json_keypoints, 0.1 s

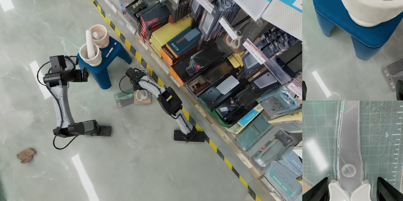R 322 25 30, 17 1 -99, 9 -100 0, 54. L 280 356 312, 47 0 -88, 1 -100 1, 98. Camera -107 -101 1271, 26 4 -97, 6 -100 -3
{"right": {"points": [301.3, 23.5, 147.8, 318.2, 61.5, 29.4, 325.1, -11.8, 29.7]}, "left": {"points": [223.6, 356.9, 417.7, 281.1, 297.3, 312.7, 279.4, 415.5, 311.2]}}

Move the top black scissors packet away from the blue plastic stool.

{"right": {"points": [262.7, 12.4, 197.9, 288.3, 41.0, 83.0, 292.2, 8.8, 80.4]}}
